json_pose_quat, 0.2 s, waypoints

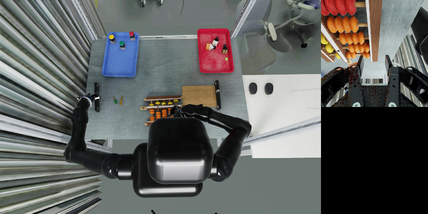R 273 -18 114, -4 55 -83, -100 -6 1, 45. L 450 485 97, 64 8 -77, -12 99 0, 46. Camera 8 14 1247, 30 2 -96, 1 -100 -2
{"right": {"position": [0.273, -0.018, 0.114], "rotation": [0.194, -0.695, 0.658, 0.212], "gripper": 0.045}, "left": {"position": [0.450, 0.485, 0.097], "rotation": [0.342, -0.059, 0.938, 0.019], "gripper": 0.046}}

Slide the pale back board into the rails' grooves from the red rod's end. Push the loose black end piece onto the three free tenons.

{"right": {"rotation": [0.194, -0.696, 0.659, 0.212], "gripper": 0.046}, "left": {"position": [0.448, 0.488, 0.096], "rotation": [0.339, -0.060, 0.938, 0.022]}}
